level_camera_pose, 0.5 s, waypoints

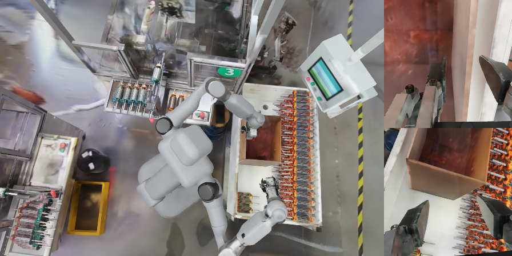R 461 1444 44, 15 82 55, 93 -31 21, 58. L 391 1658 376, -1 100 -7, -100 0 7, 39. Camera 2437, 0 97 24, 100 0 0
R615861261515582555593469521058 L598915344499600493400500507039

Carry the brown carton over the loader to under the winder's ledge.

R615861261514582555593470521059 L598918343499600493400500507000
